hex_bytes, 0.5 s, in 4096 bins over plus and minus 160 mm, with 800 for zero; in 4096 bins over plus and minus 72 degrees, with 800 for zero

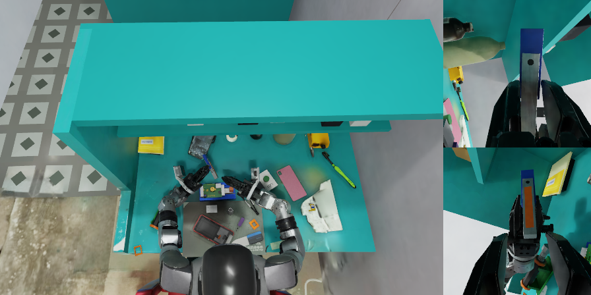R 28 1017 311, -88 4 48, 22 92 32, 33. L -37 1023 355, 69 -36 62, -21 -93 -30, 18. Camera 1188, 1 92 39, 100 -1 0

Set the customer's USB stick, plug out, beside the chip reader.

8008008008008008009768097FF7FD800800800F4A
